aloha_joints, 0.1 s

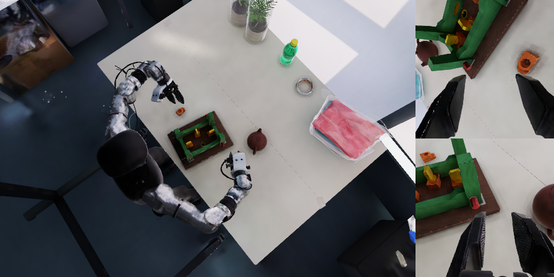R joints -61 -76 83 15 74 -9 43, 338 -154 100, 44 75 -50, 86 -51 0, 27. L joints -63 61 -63 59 -35 -91 -82, 284 174 117, 5 -70 -72, -38 65 -66, 53. Camera 107 -282 1257, 15 21 -97, 79 -61 -1
[-1.098, 1.062, -1.096, 1.035, -0.604, -1.581, -1.439, 0.65, -1.064, -1.326, 1.453, 0.259, 1.297, -0.153, 0.750, 0.33]

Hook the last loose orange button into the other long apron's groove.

[-1.157, 1.044, -0.956, 0.863, -0.112, -1.452, -1.370, 0.66, -1.064, -1.326, 1.453, 0.259, 1.297, -0.153, 0.750, 0.33]
